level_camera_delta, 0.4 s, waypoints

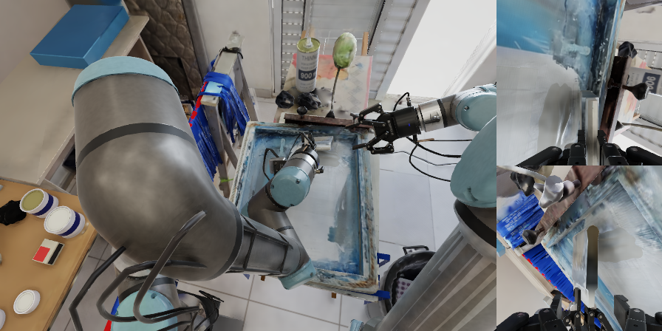R 224 642 482, -88 46 9, 29 69 -66, 61. L 113 677 474, 30 61 74, -3 -76 64, 14. Camera 775, -11 84 53, 99 13 0

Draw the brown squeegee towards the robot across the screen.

R500500500500500500501 L490490490497502483486
